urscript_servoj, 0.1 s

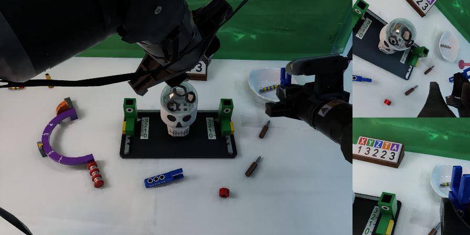R joints 16 94 -43 9 -22 -9, 440 -190 150, 89 18 -43, 21 -98 4, 14. L joints -48 96 -96 17 57 -87, 350 4 281, 59 -28 -76, 39 -73 56, 26. Camera 17 30 537, 67 -1 -75, 1 -100 3
servoj([0.2717, 1.6409, -0.7573, 0.1595, -0.3901, -0.1507]) # right
rq_move(220) # right
servoj([-0.8340, 1.6753, -1.6715, 0.2990, 0.9897, -1.5197]) # left
rq_move(187) # left

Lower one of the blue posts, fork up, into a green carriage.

servoj([0.4010, 1.6203, -0.6374, 0.2348, -0.6479, -0.3255]) # right
rq_move(255) # right
servoj([-0.8391, 1.6897, -1.6827, 0.2953, 0.9946, -1.5196]) # left
